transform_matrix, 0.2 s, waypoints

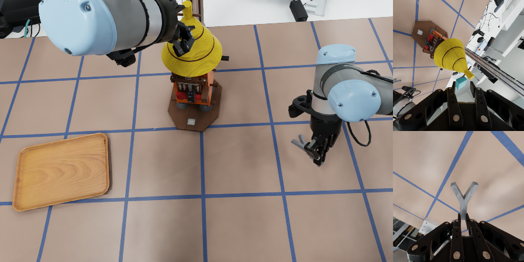R 393 -346 79, -48 -10 -87, 55 -81 -21, 16. L 607 16 416, 70 -33 -63, 71 40 58, 42. Camera 166 -19 798, 42 4 -91, -3 -100 -5
right matrix: 0.684 0.547 -0.483 0.393 0.580 -0.809 -0.096 -0.346 -0.443 -0.214 -0.870 0.079; gripper: 0.016
left matrix: -0.063 0.709 0.702 0.607 0.853 0.403 -0.331 0.016 -0.518 0.578 -0.630 0.416; gripper: 0.042

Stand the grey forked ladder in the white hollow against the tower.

right matrix: 0.655 0.571 -0.495 0.394 0.635 -0.771 -0.050 -0.334 -0.410 -0.282 -0.867 0.082; gripper: 0.000
left matrix: -0.062 0.753 0.655 0.587 0.829 0.404 -0.386 0.020 -0.555 0.519 -0.650 0.407
